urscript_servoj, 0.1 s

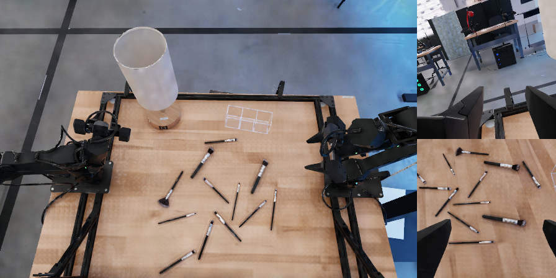R joints 13 47 70 -72 12 24, -10 -255 309, 7 68 -73, 97 -22 -12, 80. L joints 7 8 5 -19 -82 -5, 179 385 194, 100 -2 -5, -3 -95 -30, 36. Camera -308 22 1029, 43 1 -90, 2 -100 0
servoj([0.2301, 0.8254, 1.2304, -1.2485, 0.2144, 0.4202]) # right
rq_move(0) # right
servoj([0.1252, 0.1416, 0.0959, -0.3377, -1.4319, -0.0860]) # left
rq_move(139) # left

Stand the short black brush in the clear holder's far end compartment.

servoj([0.2316, 0.8159, 1.2309, -1.2466, 0.2145, 0.4141]) # right
servoj([-0.1360, 0.3338, 0.1774, -0.5280, -1.3835, -0.5177]) # left
rq_move(171) # left
